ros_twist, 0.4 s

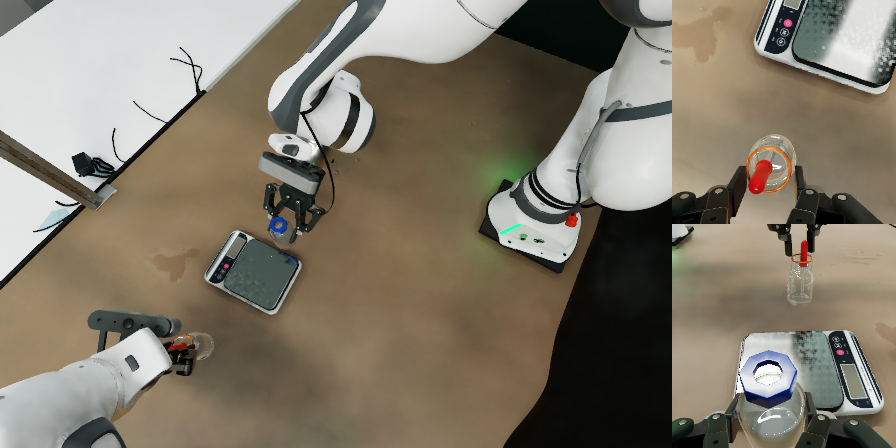R 462 -155 100, -2 78 -63, 100 3 1, 55. L 488 149 115, 9 -21 -97, -91 -42 1, 45. Camera 230 -8 762, 20 -32 -93, -85 -52 0

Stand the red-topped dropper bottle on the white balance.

right_twist: {linear: {x: 0.021, y: 0.193, z: -0.023}, angular: {x: 0.00, y: 0.01, z: 0.26}}
right_gripper: {position: 0.014}
left_twist: {linear: {x: 0.000, y: 0.000, z: 0.000}, angular: {x: 0.00, y: 0.00, z: 0.00}}
left_gripper: {position: 0.045}
